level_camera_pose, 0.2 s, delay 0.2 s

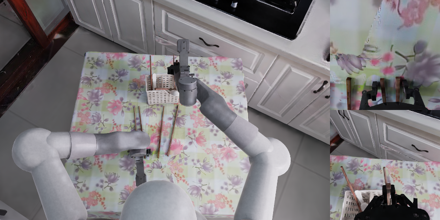R 53 973 621, -10 60 79, 99 3 11, 7. L -100 1229 309, -1 100 8, -99 0 -12, 48. Camera 1243, 0 92 40, 100 -1 0
R513743405490560579599503511007 L475807327499600508401500488048

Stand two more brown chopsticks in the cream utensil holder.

R513743405490561579599503510018 L475808327499600508401500487000
